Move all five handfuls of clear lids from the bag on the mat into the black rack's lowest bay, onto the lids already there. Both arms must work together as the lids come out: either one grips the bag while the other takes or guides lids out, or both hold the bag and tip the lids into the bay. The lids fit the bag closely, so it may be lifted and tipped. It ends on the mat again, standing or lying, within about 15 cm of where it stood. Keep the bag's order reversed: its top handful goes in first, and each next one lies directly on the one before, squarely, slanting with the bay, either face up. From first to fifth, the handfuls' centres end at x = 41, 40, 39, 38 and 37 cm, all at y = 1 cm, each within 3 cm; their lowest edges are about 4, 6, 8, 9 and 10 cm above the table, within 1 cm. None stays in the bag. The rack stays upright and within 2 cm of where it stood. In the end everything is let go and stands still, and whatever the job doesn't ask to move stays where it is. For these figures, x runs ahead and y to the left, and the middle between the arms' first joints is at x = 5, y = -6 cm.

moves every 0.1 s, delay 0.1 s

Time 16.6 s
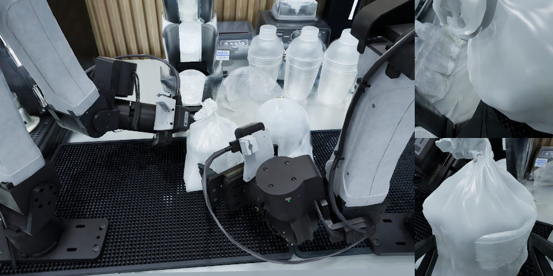C541 R508591341446516583583496555097 L499592365593526525502565424000

R498498500 L502505487496505500500
R498498500 L503505487496504500500
R498498500 L503505487496504500500
R498498500 L502505487496505500500
R498498500 L502505487496505500500
R498498500 L502505487496505500500
R498498500 L502505487496505500500
R498498500 L502505487496504500500
R498498500 L502505487496504500500
R498498500 L502505487496505500500
R498498500 L502505487496505501500
R498498500 L502505487496505501500
R498498500 L503505487496505500500
R498498501 L503505487495504500500
R498496500 L501503487495503501500
R498494499 L500502487495501501500
R498490497 L500499485495501501500
R499486497 L500496484495502501500
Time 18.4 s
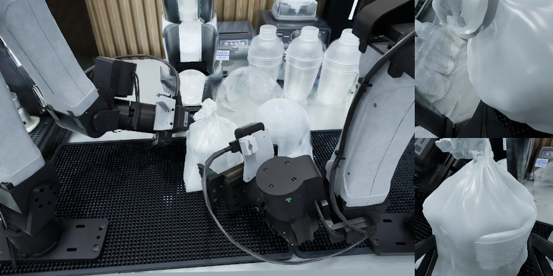C541 R508591341446517582583495556097 L499592364593527526503564423000

R499482496 L501491483496502500500
R499479496500502502500 L500488482496503500500
R499481497500503502500 L500490482496503501500
R500483499500504502500 L499493484495503501500
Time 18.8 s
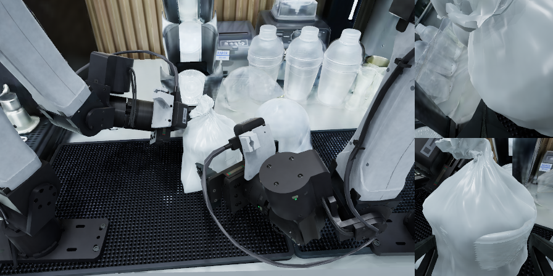C541 R507586338443517580581495559097 L499588362593527526503564424000

R500487502500505502500 L499498486495502501500
R501489504500506502500 L500500488495502501500
R502491505500506502500 L500501490496502501500
R502491506501507503500 L500501491496502500500
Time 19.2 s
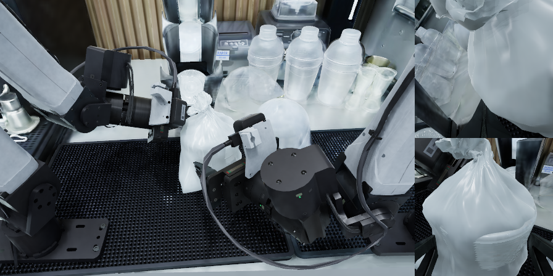C541 R506584336442518579580495560097 L498586360593527525502563423000

R502492507501507503500 L501501492497502500500
R502492507501507503500 L501501493497502500500
R502492507501507503500 L501501493497502500500
R502492507501506503500 L501501493498502500500
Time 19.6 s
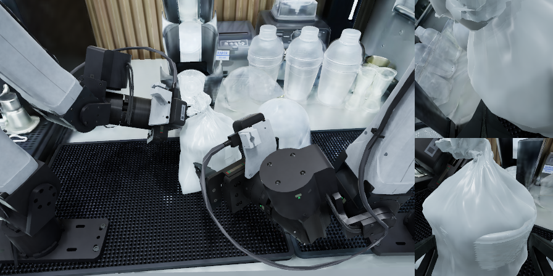C541 R506584336442518579580495560097 L498586359593528525502563422000

R502492508501506504500 L501500493
R502491508501507504500 L501500493
R502491508501507504500 L501500493
R502491507501507504500 L501500493
R502491507501506504500 L501500493
R502491507501506504500 L501500493
R502491507501507504500 L501500494
R502491507501507504500 L501500494
R503488505501506504500 L500496487
R503486502500506505500 L499493481498501500500
R503481501499506505500 L499488480497500500500
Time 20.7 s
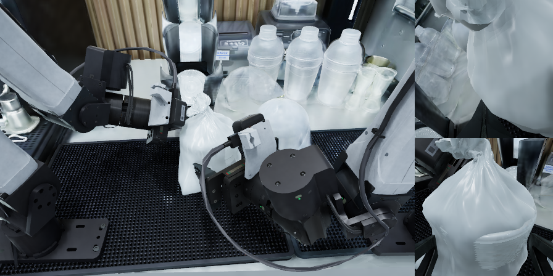C541 R506583335441518578579495561097 L498586359592528525502563422000

R504479501498506506500 L500486483496500500500
R504475503497506507500 L500483487494499500500
R504473503496505508500 L501481488493499501500
R503471506493503511500 L500479491491496501500
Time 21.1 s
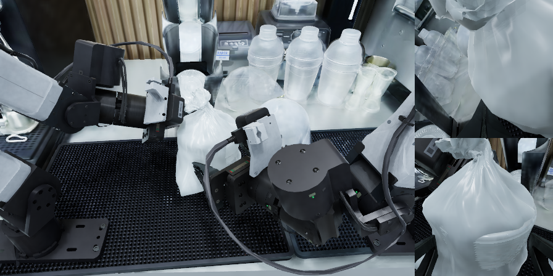C541 R506578331438519576577498564097 L497581355592529528504562422000

R503470509491502513500 L499478495490494502500
R501471513488500515500 L496480498488491503500
R501474517487498516500 L494483501486489504500
R501477519486497516500 L493485501486487504500
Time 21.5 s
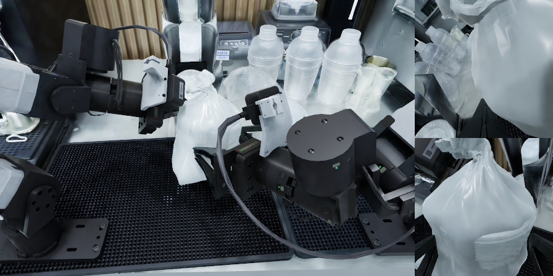C541 R506570331432519570573511568097 L496573354589531533510557419000

R501480518485496516500 L494486500486487503500
R501482517485496515500 L494487498486488502500
R501482517485496515500 L495486498487489501500
R501482516486496514500 L496484497489489501500
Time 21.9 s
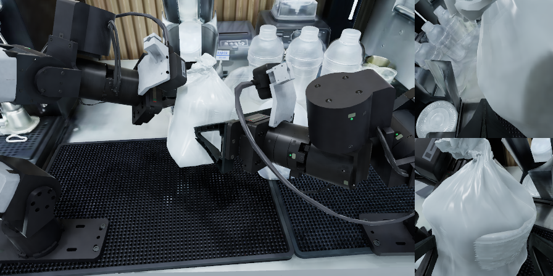C541 R506565334422521560563529572097 L493570356581539543522548415000

R502482516487496514500 L497483497490489500500
R501481515487496513500 L498481496492490499500
R501481515487497512500 L498480497493490498500
R501481515487497512500 L499479496494490497500
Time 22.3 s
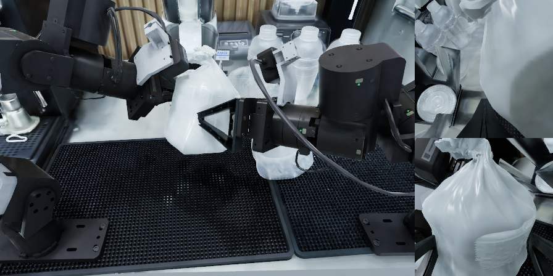C541 R506562336415522548552542574097 L491568356573546550533540414000

R500480515487497512500 L500477497495490496500
R500479516488497511500 L500475498496490496500
R499478516488498511500 L500473499497490495500
R499477516488498511500 L501472500498490495500
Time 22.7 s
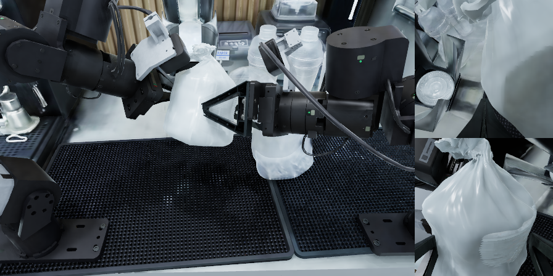C541 R507560337409522535541554573097 L489567355565553554542534416000

R498476517488498510500 L501470500499489494500
R498476518488498510500 L501469502499488493500
R497476518488498509500 L502468502500488493500
R497476518488498509500 L503468503500488492500
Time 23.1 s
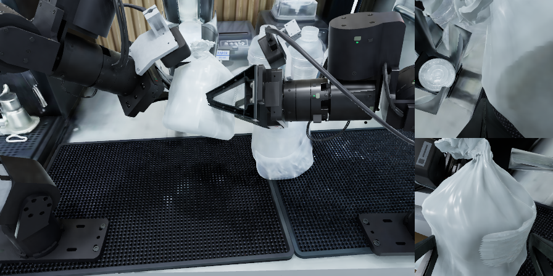C541 R507558339405521523531565570097 L487566354557558559552530420000

R497476517488498509500 L503468503500488491500
R496476517488497508500 L503469504500487491500
R496477517488497507500 L503469504500486490500
R495477518488497506500 L503469505500486490500
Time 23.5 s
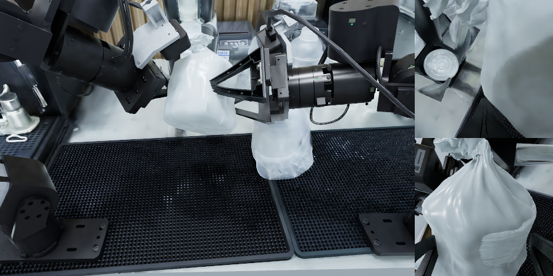C541 R507555341403520511522574563097 L486563352549560562561526426000

R495478517488497506500 L504469505500486489500
R495479517487496505500 L504471505500485489500
R495480516486496504500 L504473505499484489500
R494480516484495503500 L503473505499483488500
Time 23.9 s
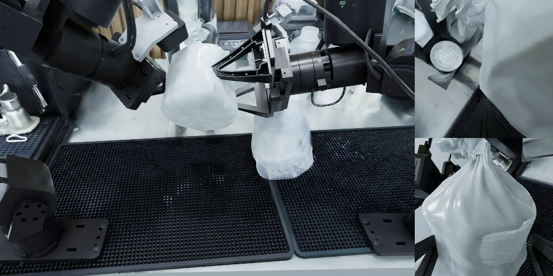C541 R507553343402518499515583554097 L484561351542562566571522433000

R493479516482495502500 L503473506498483488500
R492480517481495501500 L502474506497483487500
R491482517480496500500 L502475507497482487500
R491485517479497500500 L502478508496483487500
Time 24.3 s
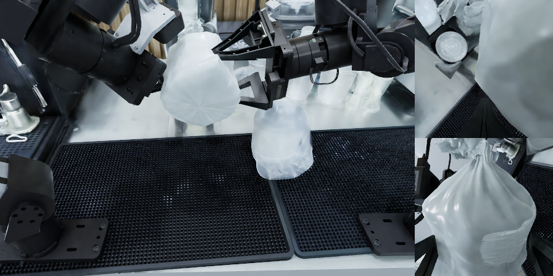C541 R506549346403517486510592539097 L483559349535565567580516443000

R491487518478498499500 L503480509496483488500
R492489521480499498500 L504482512497486488500
R493491521483501498500 L506482514499488488500
R494492519488503498500 L507482514501491489500
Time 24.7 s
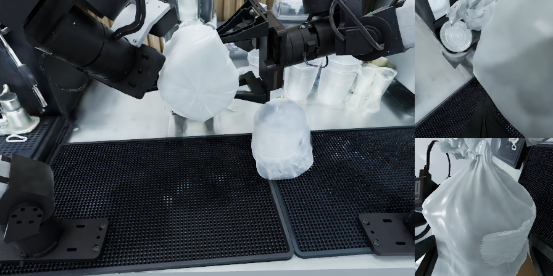C541 R505548349404515475511598519097 L481559349529570566588508453000

R495494518491504498500 L508482515502494490500
R495495519492505498500 L508482516504496491500
R495496520493505499500 L508483517505497492500
R495496520494506499500 L509482517506498493500
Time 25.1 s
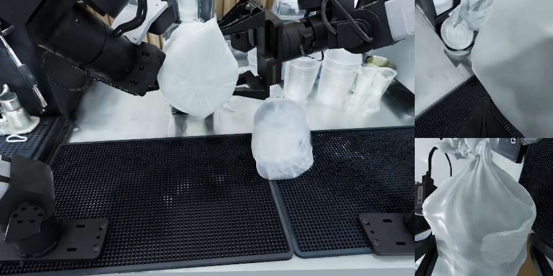C541 R504548351405514472512599509097 L481559349528571564590504456000

R495496520495507499500 L509483518506499493500
R495496519497507499500 L508483517507499494500
R495495517498507499500 L508482516507498494500
R495496516500506499500 L508482515508498494500
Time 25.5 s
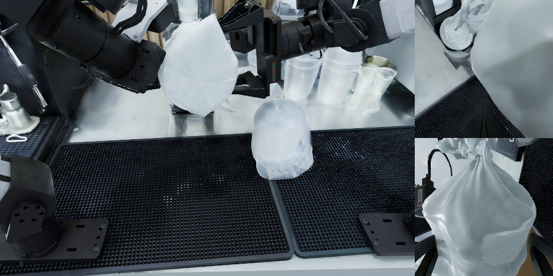C541 R504548353405514471513599504097 L481559350529571564590502456000

R495496515500506499500 L507483514507498495500
R495496515500506499500 L507483514507498495500
R495496515500506499500 L507483514507498495500
R495496515500507500500 L507483514507498495500
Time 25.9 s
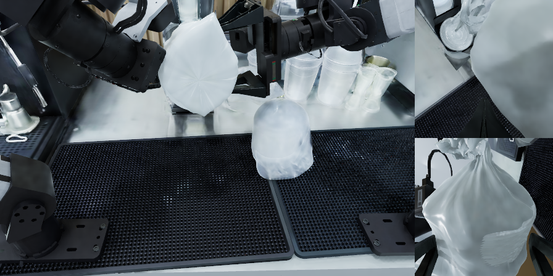C541 R504548353405514471513599503097 L481559351530571564590502456000

R494496515500506500500 L507483514507498495500
R494496514501506500500 L507484513507498495500
R494497514501506500500 L507484512506498495500
R494497513500506499500 L506485510506498494500
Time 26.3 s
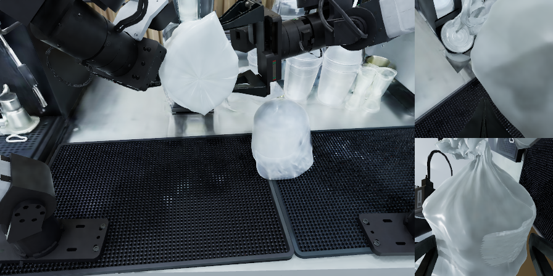C541 R505548354405513472513599503097 L482558352530570565590503456000

R494497512500506499500 L506486509505498494500
R494497512500506499500 L506486508505498494500
R494497512500506499500 L506486508505498494500
R493497512500506499500 L506486508505498494500
R494497512500506499500 L506486508505498494500
R494498511500505499500 L506487508505498494500
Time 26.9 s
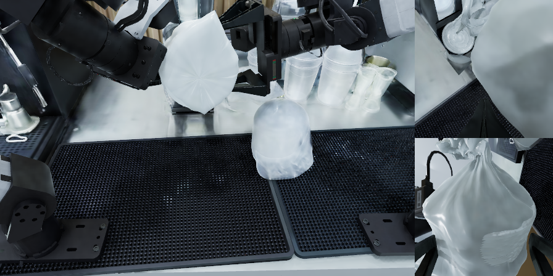C541 R505547354405513472513599503097 L481558352529570565590503456000

R494498511500505499500 L506487508505498494500
R494498511500505499500 L506487508505498494500
R494498510500505499500 L506487507504498494500
R495498510500505499500 L506487507504498494500
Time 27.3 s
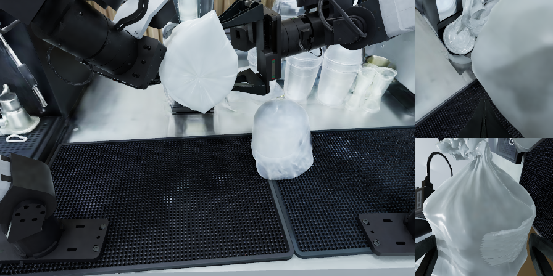C541 R504547354405513473513599503097 L481558352529570566590504456000

R495498510500505499500 L506487507504498494500
R495498510500505499500 L506487507504498494500
R495498510500505499500 L507487507504498494500
R495498510500505499500 L506487507504498494500
R495499508500504499500 L507488506504499494500
R496500507500504499500 L507489505503499495500
R496500507500504499500 L507490505503499495500
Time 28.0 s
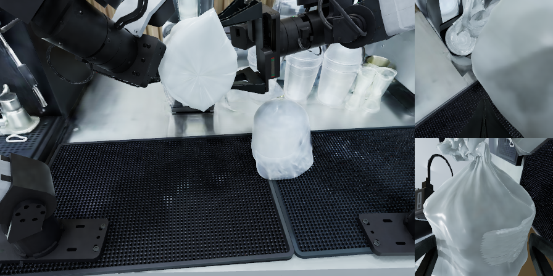C541 R504547355404514474513599503097 L481557353528569567590504457000

R496500507500504499500 L507490505503499495500
R496500507500503499500 L507490504503500495500
R496500506500503499500 L507490504503500495500
R496500507500503499500 L507490504503500495500
R496500506500503499500 L508490504503500495500
R496500506500503499500 L508490504503500495500
R496500506500503499500 L508490504503500495500
R496500506500503499500 L508490504503500495500
R496500506500503499500 L508490504503500495500
R496500506500503499500 L508490504503500495500
R497500506500503499500 L508490504503500495500
R496500506500503499500 L508490503502500495500
R496499509496504498500 L507489505503501494500
R495498513492504496500 L507488506504502494500
R494497518487504495500 L507488509504503494500
R494496520484504494500 L507489510504504494500
R495497520481504494500 L508490509503505494500
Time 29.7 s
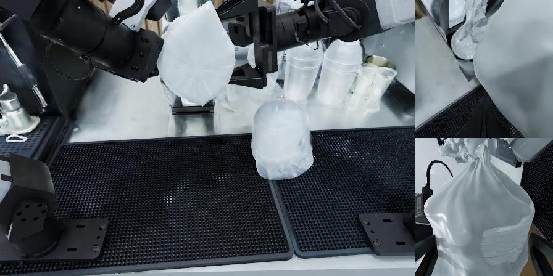C541 R503546358404514474515599497097 L480555356527566570592504460000

R496498518479504494500 L509492506502506495500
R497498517476502493500 L511493504502505495500
R497498517474501493500 L511494503501504495500
R498500518472500492500 L512493503501503495500
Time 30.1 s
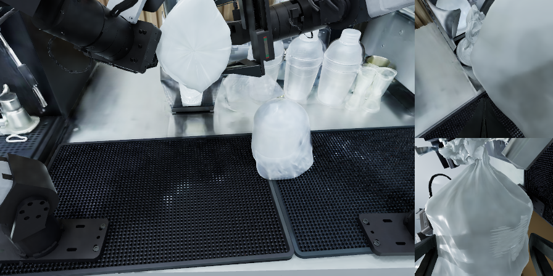C541 R502544364405514474520596478097 L479553359528563572592504461000

R498502518471500492500 L511494504501502496500
R498504517471500492500 L511493504501501496500
R498505514474500492500 L510492505501499496500
R498506511477499493500 L508491505501498496500
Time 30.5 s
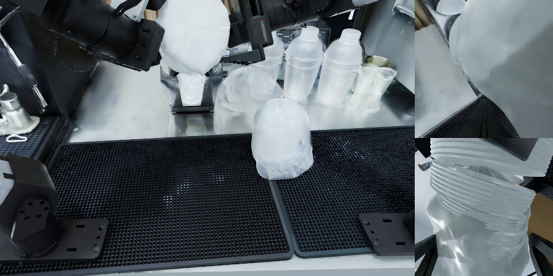C541 R501543370406511469525586456097 L480553361527563573593504462000

R499507506483499494500 L507491504501499496500
R499509504483499494500 L506492503501499496500
R499511504483499494500 L505492504501498496500
R499511506481498494500 L505491505501497496500
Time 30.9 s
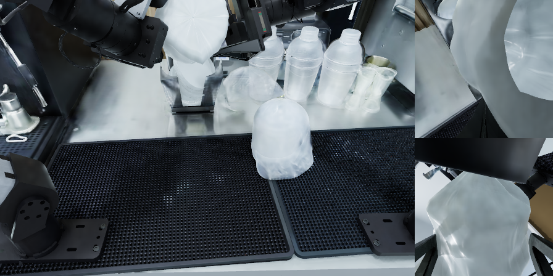C541 R501542373406510468527579445097 L481553362526563573593504463000

R499512506481498494500 L505490506501496496500
R499513503485499495500 L504490505501496496500
R499513500489500495500 L503490503502497495500
R498513498492500496500 L502491502502498496500
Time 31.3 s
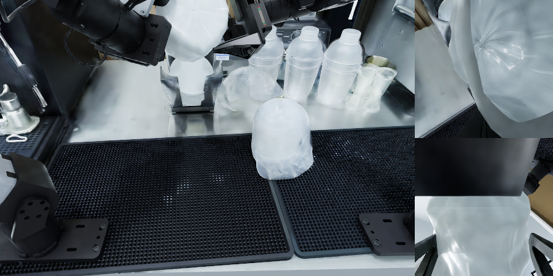C541 R501542375406508465529572437097 L482553363525564573594504465000

R498514498493500496500 L502492501502498496500
R499514498493500496500 L502494501501499497500
R499515497494500496500 L502493501501499497500
R499516497494499496500 L502494501501499497500
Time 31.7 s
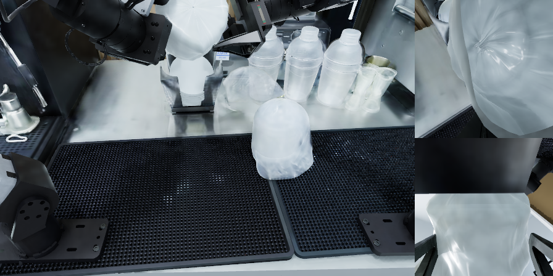C541 R501542375406507465529571436097 L482553363525563573594503465000

R499516497494500496500 L501493501501498497500
R499516497494500496500 L501493501501498497500
R499516497494500496500 L501493501501499497500
R499516497494500496500 L501494501501499497500
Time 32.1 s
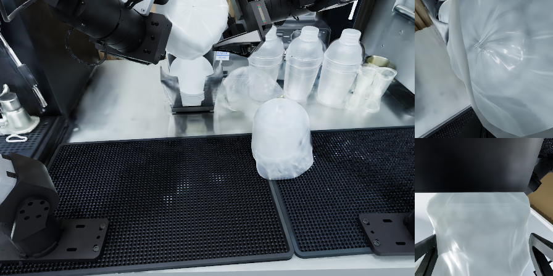C541 R501541375406507465529571436097 L482552363525563573594503466000

R499517497494500496500 L501494501501499497500
R499516497494500496500 L501494501501498497500
R499517497494500496500 L501494501501498497500
R499517497495500496500 L501494501501498497500
